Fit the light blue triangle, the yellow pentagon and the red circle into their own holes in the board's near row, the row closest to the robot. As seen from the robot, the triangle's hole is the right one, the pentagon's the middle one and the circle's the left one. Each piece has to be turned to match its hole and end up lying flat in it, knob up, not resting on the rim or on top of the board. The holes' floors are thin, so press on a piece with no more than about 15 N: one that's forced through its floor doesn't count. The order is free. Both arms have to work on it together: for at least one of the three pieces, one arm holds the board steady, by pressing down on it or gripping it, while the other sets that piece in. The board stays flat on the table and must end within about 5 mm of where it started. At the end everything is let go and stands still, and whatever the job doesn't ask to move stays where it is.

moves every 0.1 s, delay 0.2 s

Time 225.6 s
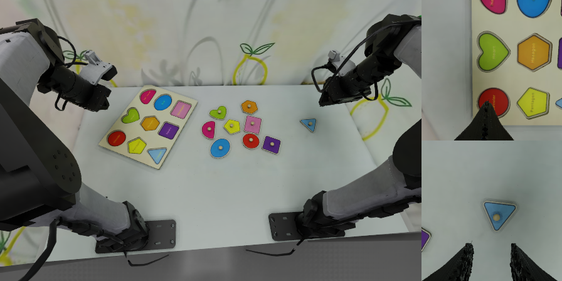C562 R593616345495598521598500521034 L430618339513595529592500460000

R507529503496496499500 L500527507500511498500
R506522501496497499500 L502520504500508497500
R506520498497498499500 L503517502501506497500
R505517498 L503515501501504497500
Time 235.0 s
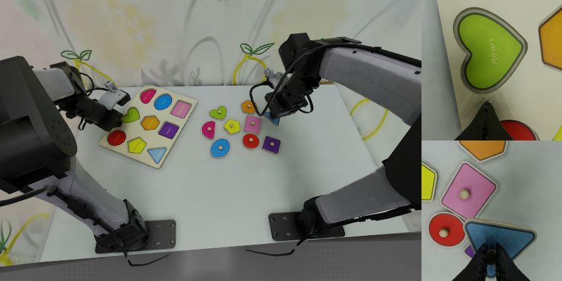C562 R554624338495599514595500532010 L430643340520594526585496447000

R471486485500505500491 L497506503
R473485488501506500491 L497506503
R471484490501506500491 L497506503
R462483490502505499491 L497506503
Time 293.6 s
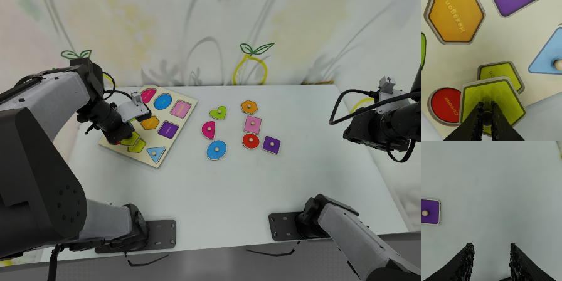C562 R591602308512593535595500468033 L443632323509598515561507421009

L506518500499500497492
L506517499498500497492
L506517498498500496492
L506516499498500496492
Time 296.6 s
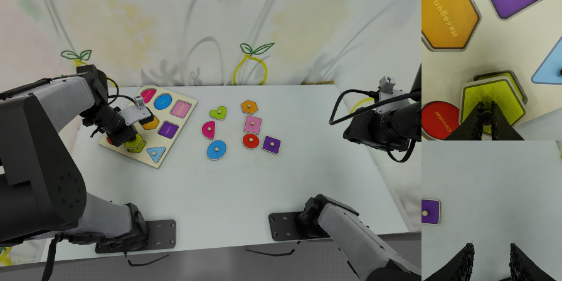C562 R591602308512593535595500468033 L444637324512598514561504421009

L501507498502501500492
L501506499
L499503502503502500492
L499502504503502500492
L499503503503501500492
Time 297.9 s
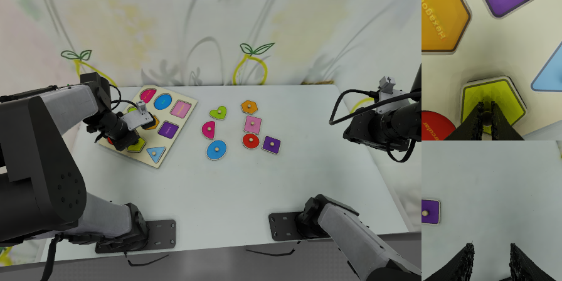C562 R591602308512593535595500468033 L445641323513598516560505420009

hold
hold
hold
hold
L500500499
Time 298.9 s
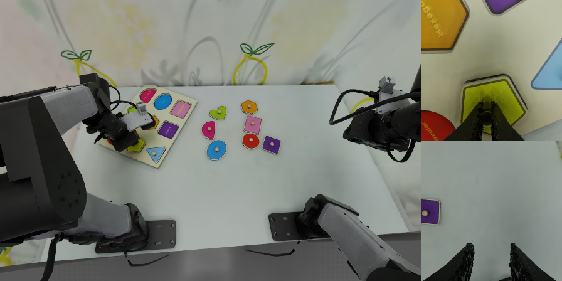C562 R591602308512593535595500468033 L445641322513598516559505420009

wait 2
L500500501
L500502501
L500503501
L500503500
L500502501
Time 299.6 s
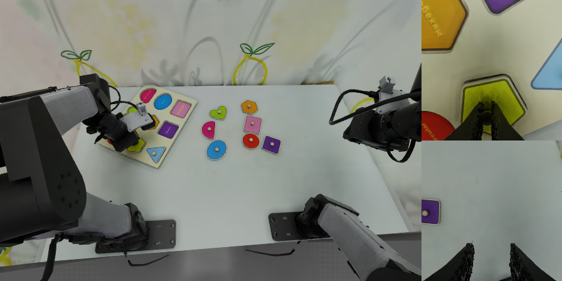C562 R591602308512593535595500468033 L445642322513598516559505419009

hold
hold
hold
hold
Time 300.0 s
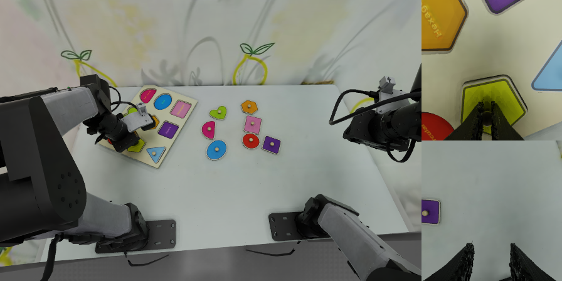C562 R591602308512593535595500468033 L445642322513598516559505419009

L501501499
L501501499
L502501498
L502501497
L502501497
L502501497
L502501497
L502501497
L502501497
L501501497
L501501498
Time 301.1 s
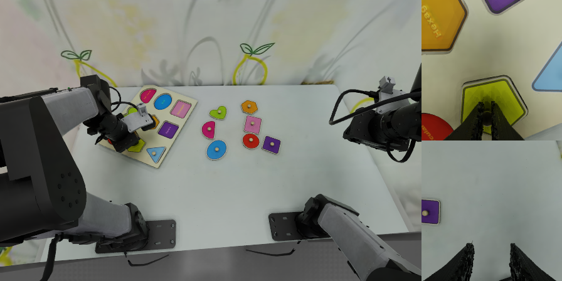C562 R591602308512593535595500468033 L445642322513598516559505419009

L500501498
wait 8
L501500497
L501500497
L501500496
L501500495
L501500495
L501500495
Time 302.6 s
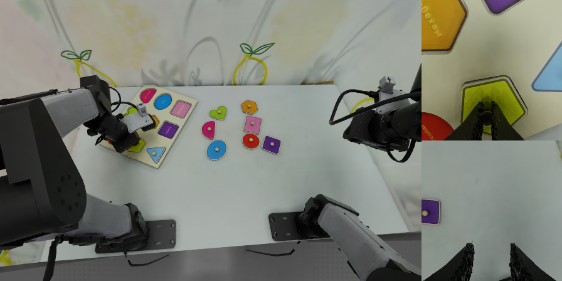C562 R591602308512593535595500468033 L445642322513598517559506420009

L501500495
L501500495
L501500495
L501500496
L501501496
L501500496
L501500496
L501500496
L501500496
L501500496
L500500496
L500500496
L500500496
L501500496
L501500496
L500499497
L500499498
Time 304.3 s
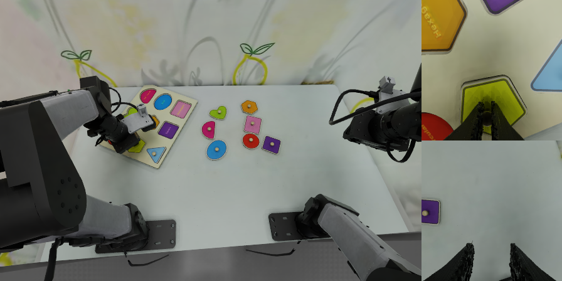C562 R591602308512593535595500468033 L445642322513598518559506420009

L500499499
hold
L499498500
L499498500
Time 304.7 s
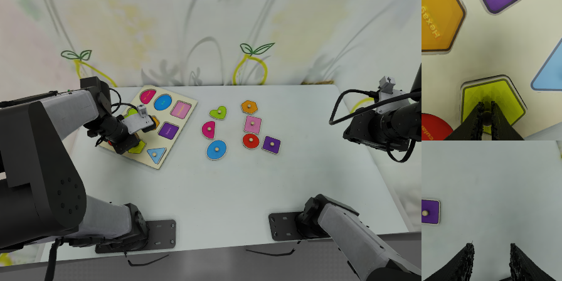C562 R591602308512593535595500468033 L446642321514598517559505419009

L499498501
L498498502
L498498503
L498498504
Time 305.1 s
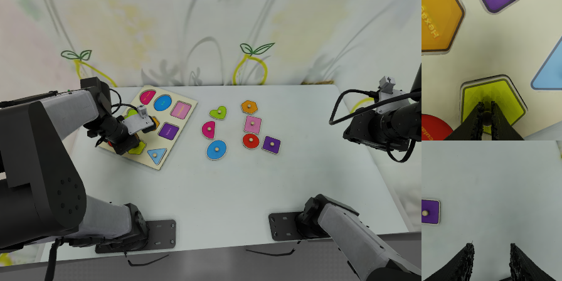C562 R591602308512593535595500468033 L446642320514598515559504419009

L498498504
L498498504
L498498504
L498498504
L498498504
L498498504
L498498505
L498498505
L498498505
L498498505
L497498505
L497498505
L498498505
L498499505
L498498505
L498498505
L498498505
L497498505
L497498505
L498498505
L498498505
L498498505
L497498505
L498498505
L498498505
L498498505
L497498505
L497498505
L498498505
L498498505
L498498505
L498498505
L498498505
L498498505
L497498505
L497498505
L498498505
L498498505
L498499505501500501526
L497498505501500501526
L498498505501500501519
L498498505
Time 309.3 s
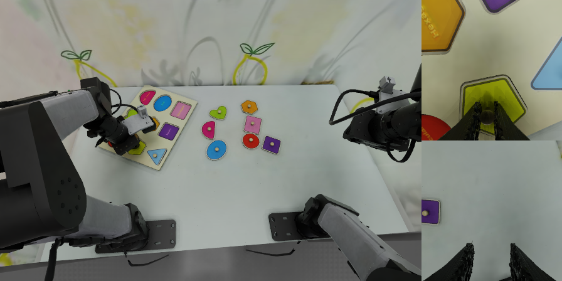C562 R591602308512593535595500468033 L446642320514598515559504420024

L498498505
L498498505
L498491505
L498484505
L499472504
L500464501500498500500
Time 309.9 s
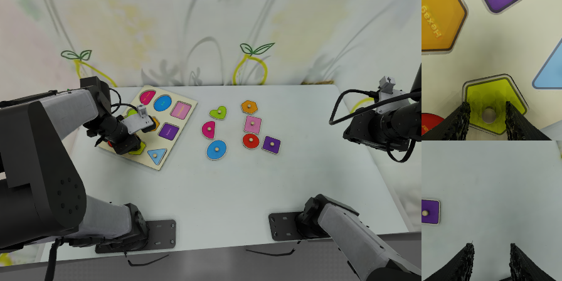C562 R591602308512593535595500468033 L446641321514598515559504420034

L507458499500490500500
L513456497500483500500
L526465494499478499500
L533473493498474498500
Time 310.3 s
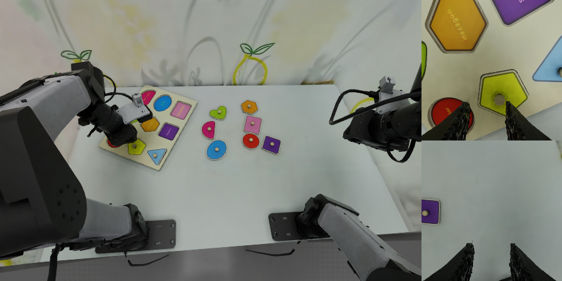C562 R591602308512593535595500468033 L446632323512598517563505423034

L538484494497472498500
L538490497498470499500
L537492500500468499500
L536492502501467500500
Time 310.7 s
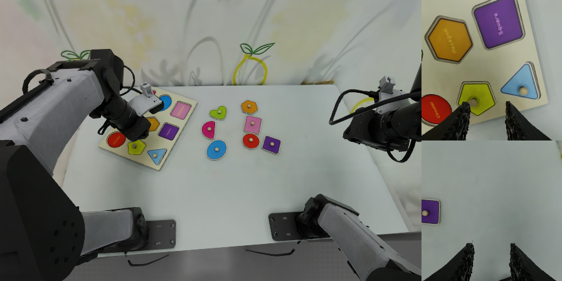C562 R591602308512593535595500468033 L457625322510598516577503436034

L536492503502466500507
L536492504503466500507
L536493505503466500507
L535495506502465499500
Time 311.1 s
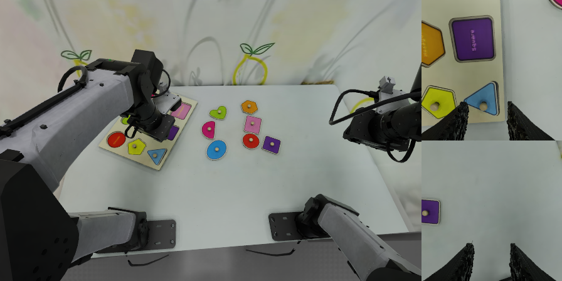C562 R591602308512593535595500468033 L471624320505599515590501457038

L536497506501465500505
L536498506501466500500
L537498505501467500500
L536498505501467500500
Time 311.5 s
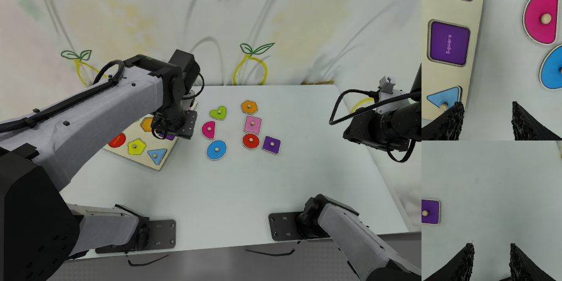C562 R591602308512593535595500468033 L485623320501599516599501484046

L536499504501467500506
L536499503501467501506
L536501502501467501500
L534503502500468501500
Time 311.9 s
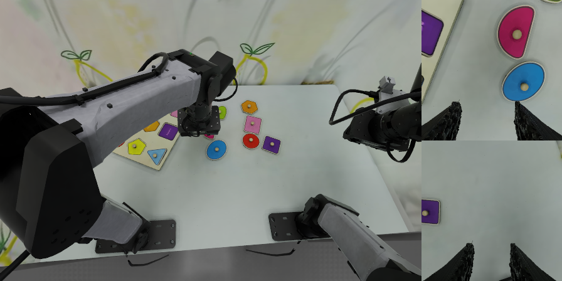C562 R591602308512593535595500468033 L499622321498599515599500512050

L521504502501475502500
L514510501501482502500
L510514501501488503500
L512516501501492503500
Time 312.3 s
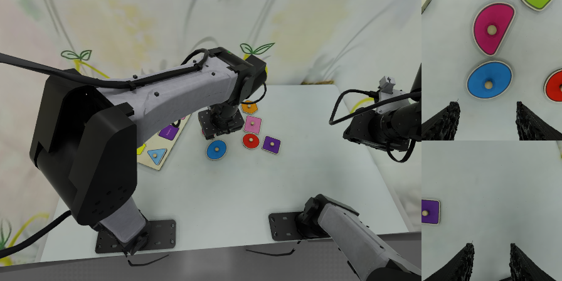C562 R591602308512593535595500468033 L510623321495599513593500537052

L510512503502495503500
L507511505503497502500
L505510508504498501500
L505511508504499500500
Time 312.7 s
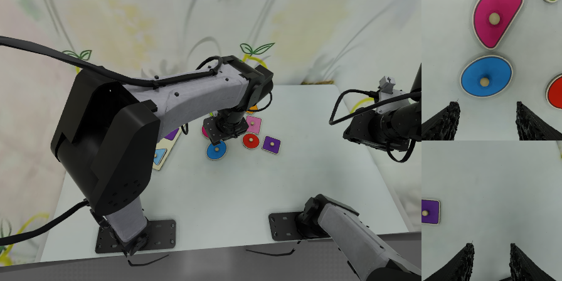C562 R591602308512593535595500468033 L513627320492599510590503544052

L505514507503500501500
L503514506503501501500
L501517504502501502500
L500518502502501502500
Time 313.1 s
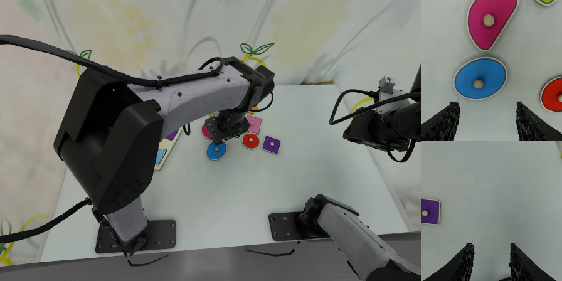C562 R591602308512593535595500468033 L514628321493599512589501546052

L499519501501501503500
L499516501501501503500
L499513502501501503500
L499511502502501503500
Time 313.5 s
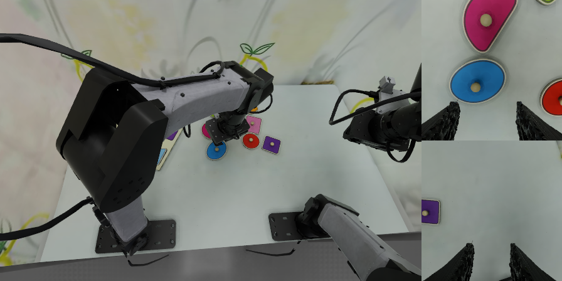C562 R591602308512593535595500468033 L514630321493599512589500546052

L498511501501501503500
L498511501501501503500
L498511501501501503500
L498511501501501503500
L498511501501501503500
L498511500501501503500
L498511501501501503500
L498509500
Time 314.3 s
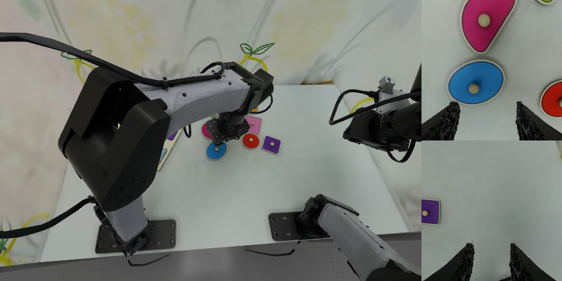C562 R591602308512593535595500468033 L515631322493599513589500546052

L499507501
L498506501
L498506500
L498506500
L498506500
L498506500
L498506500
L498506500
L498506500
L498506500
L499505501
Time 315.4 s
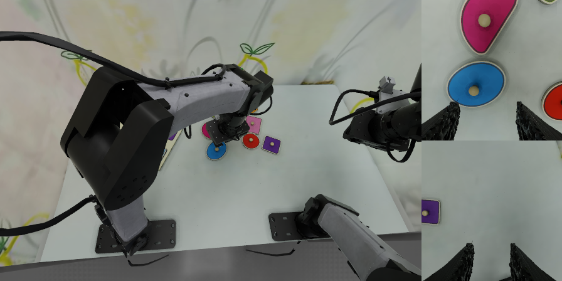C562 R591602308512593535595500468033 L515632322493599513589501545052

L500503501
hold
hold
hold
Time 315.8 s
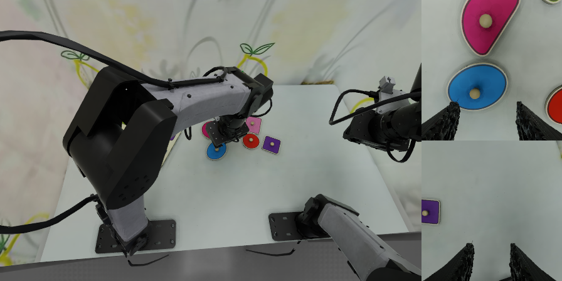C562 R591602308512593535595500468033 L514633322491599513589502545052

L499508499
L499514499
L498516498
L500514500
L502511502
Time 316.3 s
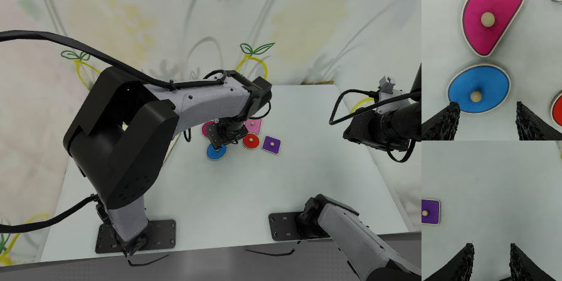C562 R591602308512593535595500468033 L513636321490599513589503545052

L502510502
L502510502
L501508501
L501508501
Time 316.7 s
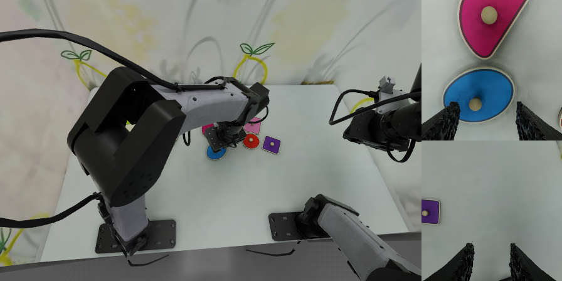C562 R591602308512593535595500468033 L513639321491599513589503545052

L501508501
L501507501
L501505501
L501502501
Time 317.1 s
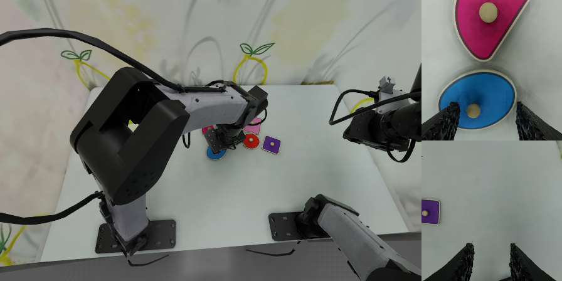C562 R591602308512593535595500468033 L513642321491599513589502545052

hold
hold
hold
L499501500500500500482
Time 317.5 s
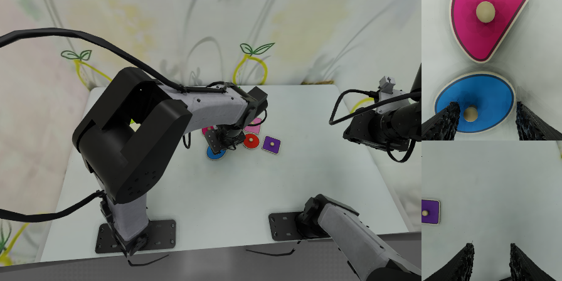C562 R591602308512593535595500468033 L514643321491599514589502545052

L499501500500500500482
L499501500500500500490
hold
hold
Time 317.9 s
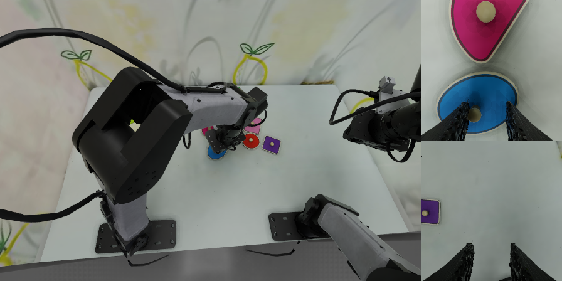C562 R591602308512593535595500468033 L514643321491599514589502545035

hold
L500500500500500500486
L500500500500500500486
L500500500500500500493
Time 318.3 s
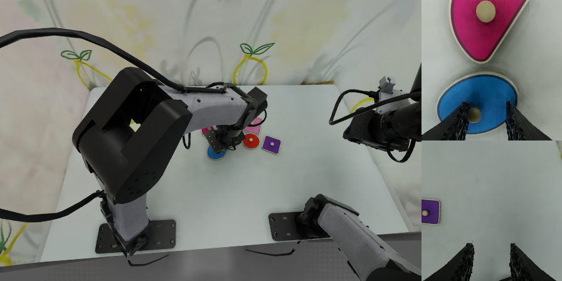C562 R591602308512593535595500468033 L514643321491599514589502545031

hold
hold
hold
L500500500500500500490
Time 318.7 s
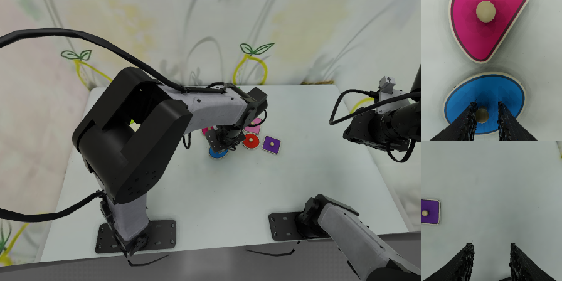C562 R591602308512593535595500468033 L514643321491599514589502545021

L500500500500500500490
L500500500500500500494
hold
hold
hold
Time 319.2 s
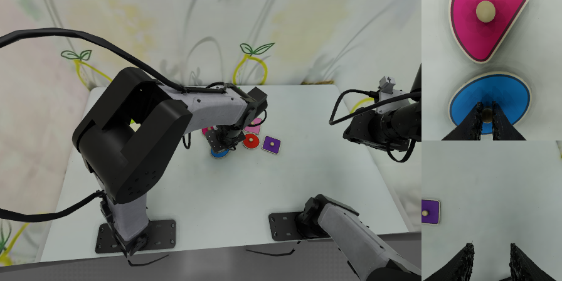C562 R591602308512593535595500468033 L514643321491599514589502545011

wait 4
L500500500500500500523
L500500500500500500523
L500500500500500500513
hold
hold
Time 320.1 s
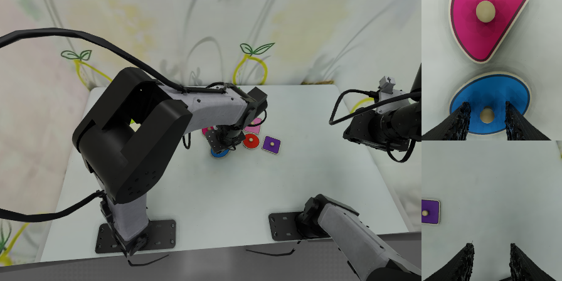C562 R591602308512593535595500468033 L514643321491599514589502545033

hold
L500492500
L500484500
L500471500500505500500
L501458501500509500500
L511450504501517499500
L518447506501523498500
L528456506501527498500
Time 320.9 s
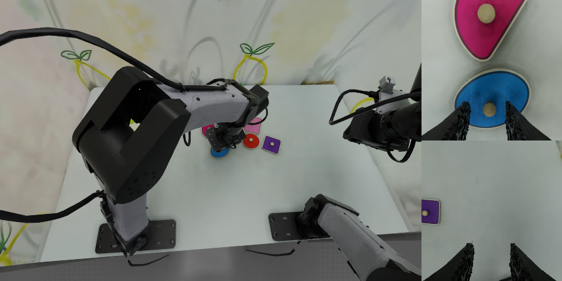C562 R591602308512593535595500468033 L514640321490599513591504542034

L534468505500529499500
L538482505498531500500
L538494505496531502500
L526499501496523502500
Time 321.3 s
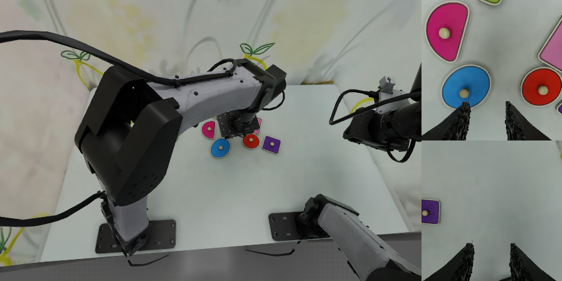C562 R591602308512593535595500468033 L523628325496598519598500520034

L524498500496521501500
L524495500497520500500
L527495503497519498500
L521496500497515498500
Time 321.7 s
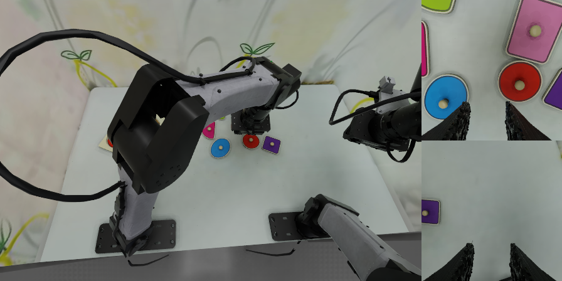C562 R591602308512593535595500468033 L531629327497598518600503498034

L516500498497511498500
L513501497497508498500
L514502498497507498500
L516502500498506497500
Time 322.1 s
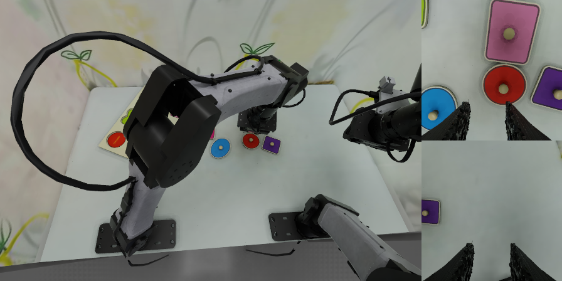C562 R591602308512593535595500468033 L536630329499598518599504486034

L516500500499505497500
L514500500499504496500
L513500501499503496500
L513501502499503495500
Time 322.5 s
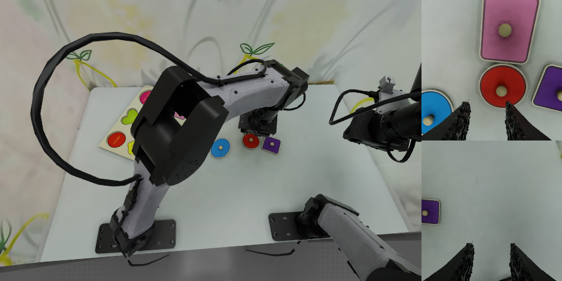C562 R591602308512593535595500468033 L537633328497599516598505483034

L512501501499503496500
L511499501499502496500
L510498500499502496500
L510497500499502496500
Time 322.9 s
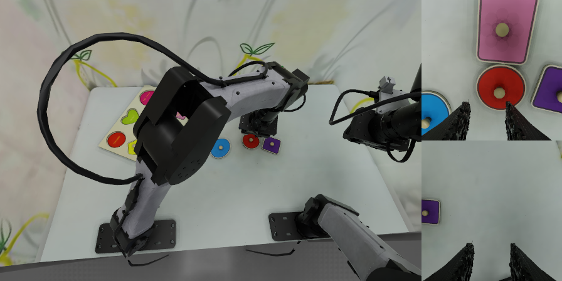C562 R591602308512593535595500468033 L538634328497599516598505482034

L510498500499502496500
L510497500499502496500
L510497500499502496500
L509497500499502496500
L510497500499502496500
L509498500499502496500
L509498500499502496500
L509498500499502496500
L509498499499502496500
L508498499499502496500
L507498499499502497500
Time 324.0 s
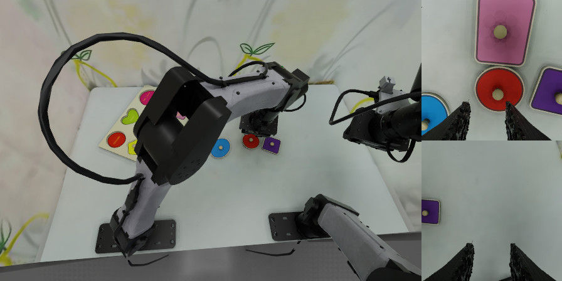C562 R591602308512593535595500468033 L538634328498599516598505482034

L506498499499502497500
L506498499499502498500
L506498499499502498500
L506498499499502498500
L506498499499502498500
L506498499499502498500
L505498499
L505497500
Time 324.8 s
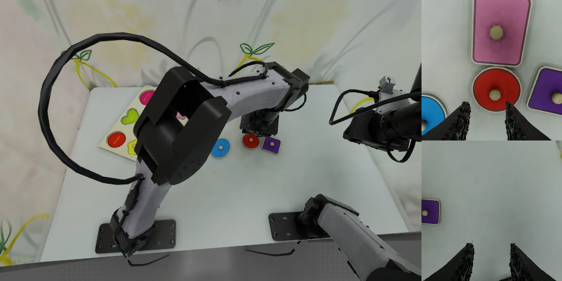C562 R591602308512593535595500468033 L539634328499599516598504481034

L504497500
L503497501
L503497501
L503497501
